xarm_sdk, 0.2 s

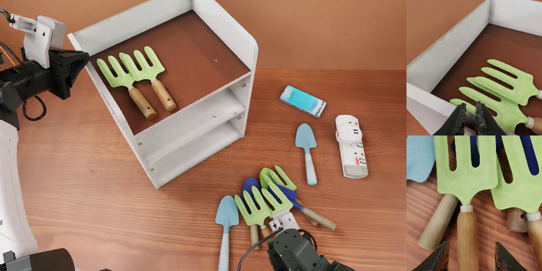R 155 -142 62, 54 25 -80, 43 -90 1, 35. L 420 284 414, 80 -46 -39, -51 -86 -1, 7. Camera 4 7 861, 48 5 -87, 4 -100 -3
right.set_servo_cartesian([155.0, -142.4, 61.9, 179.3, -36.7, 25.8])
right.set_gripper_position(329)
left.set_servo_cartesian([420.5, 283.5, 413.8, -179.0, -67.2, -31.2])
left.set_gripper_position(65)

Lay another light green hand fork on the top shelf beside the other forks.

right.set_servo_cartesian([152.3, -139.7, 51.7, 179.7, -35.8, 27.1])
right.set_gripper_position(326)
left.set_servo_cartesian([421.8, 284.6, 408.0, -181.5, -66.4, -29.0])
left.set_gripper_position(56)
